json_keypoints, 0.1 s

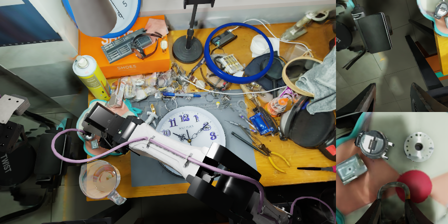R 294 177 28, 16 43 -89, 94 -35 0, 23. L 269 376 188, -1 0 -100, -34 -94 0, 35. Camera 146 -1 760, 27 -2 -96, -8 -100 0
{"right": {"points": [274.7, 125.1, 134.5, 273.9, 184.2, 27.9, 314.2, 169.0, 27.9]}, "left": {"points": [270.0, 376.2, 308.2, 259.5, 350.4, 188.3, 278.3, 402.0, 188.1]}}

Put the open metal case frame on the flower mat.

{"right": {"points": [276.6, 127.7, 137.7, 278.7, 188.8, 32.7, 314.6, 175.7, 32.8]}, "left": {"points": [270.0, 376.1, 308.2, 259.5, 350.4, 188.3, 278.3, 402.0, 188.1]}}
